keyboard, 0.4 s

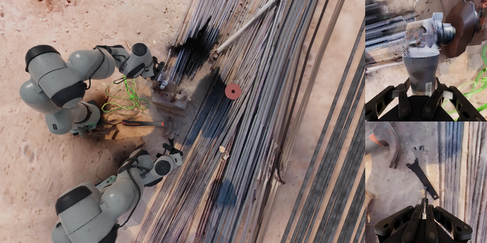R -85 1286 -135, 1 100 1, 89 -1 -47, 7. L -194 1290 413, 0 100 1, -55 0 -84, 72. Camera 1305, 1 100 7, 100 -1 0

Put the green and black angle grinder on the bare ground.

R> x7 L> s1 x47
